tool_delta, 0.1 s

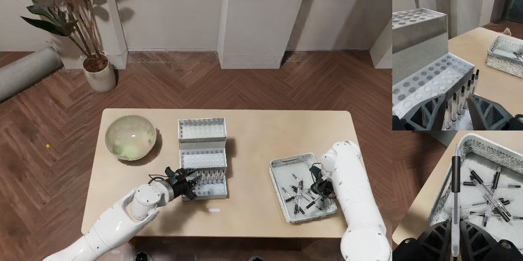R 467 1143 379, 9 99 -14, -57 16 81, 9. L 5 1104 446, 65 49 58, 67 -3 -74, 23. Camera 1300, 0 87 50, 100 0 0

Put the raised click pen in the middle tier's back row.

R508510491490499488491 L531515510495500498502
